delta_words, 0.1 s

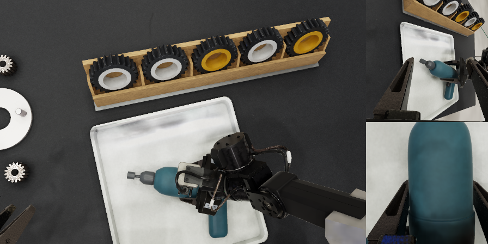R 84 704 -24, -58 82 -1, 18 14 97, 66. L -203 517 -61, 45 44 78, 65 -76 6, 61. Camera 738, 11 98 16, 99 -11 0

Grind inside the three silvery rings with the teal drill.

R near 1 tipleft 1 open 20 L right 0 open 1
